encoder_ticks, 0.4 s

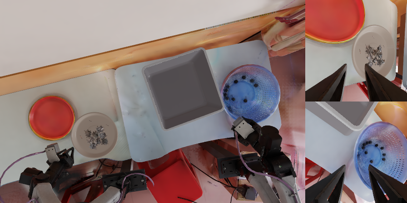R joints 4 50 36 -43 -5 -42, 230 -259 199, 53 13 -84, 65 -69 31, 50. L joints 69 110 60 -45 33 57, 188 534 86, 48 -26 -84, 15 -92 37, 39. Camera 395 166 1109, -2 -6 -100, -12 -99 6
2098,2612,2454,1554,1992,1571,50,2836,3298,2725,1539,2419,2692,39

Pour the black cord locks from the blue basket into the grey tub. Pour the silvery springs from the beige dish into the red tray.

2098,2608,2454,1555,1992,1569,50,2848,3328,2746,1544,2456,2725,37
